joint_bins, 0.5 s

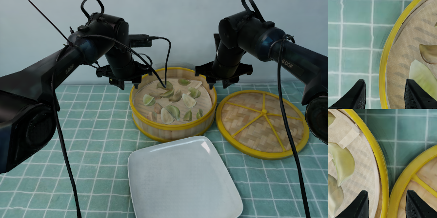R joints 19 133 -122 -8 64 23, 518 -129 107, 34 0 -94, -1 -100 0, 31. L joints -20 133 -123 4 64 -21, 522 121 110, 35 -1 -94, -1 -100 0, 32. Camera 14 13 538, 69 2 -72, -1 -100 -3

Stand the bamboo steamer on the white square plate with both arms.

128 130 141 126 112 131 80 128 130 142 128 112 127 79
